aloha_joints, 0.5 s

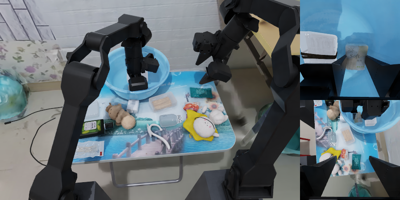R joints -5 103 88 -74 -24 -88, 337 -187 146, 3 40 -92, 99 -11 -1, 85. L joints -26 143 125 -81 5 59, 395 25 25, -17 -1 -99, -98 -10 17, 38. Camera -97 9 578, 61 -4 -79, -8 -100 -1
[-0.449, 2.495, 2.177, -1.406, 0.082, 1.030, 0.44, -0.079, 1.803, 1.534, -1.300, -0.415, -1.535, 0.99]

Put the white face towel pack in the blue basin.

[-0.449, 2.491, 2.184, -1.411, 0.080, 1.029, 0.68, -0.079, 1.803, 1.534, -1.300, -0.415, -1.535, 0.99]
